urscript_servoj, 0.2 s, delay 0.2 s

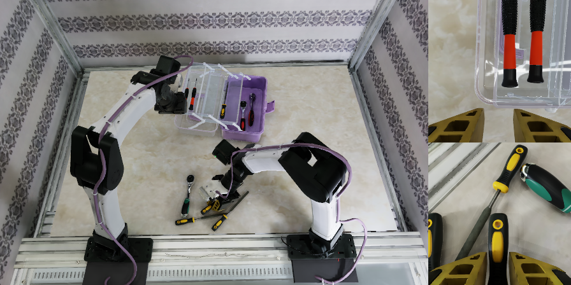R joints 49 110 55 -26 -46 -75, 135 21 18, -46 56 -69, 80 60 -4, 16. L joints -19 110 97 -53 2 -17, 423 132 153, 36 -16 -92, -11 -99 13, 20. Camera -170 2 965, 49 1 -87, -1 -100 -2
servoj([0.8497, 1.9269, 0.9668, -0.4536, -0.8023, -1.3031]) # right
rq_move(210) # right
servoj([-0.3327, 1.9240, 1.6880, -0.9317, 0.0298, -0.3039]) # left
rq_move(199) # left

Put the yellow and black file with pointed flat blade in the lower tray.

servoj([0.7826, 1.7175, 1.0510, -0.5839, -0.7306, -1.1021]) # right
rq_move(255) # right
servoj([-0.2520, 1.6572, 1.3211, -0.7463, 0.0138, -0.2383]) # left
rq_move(186) # left
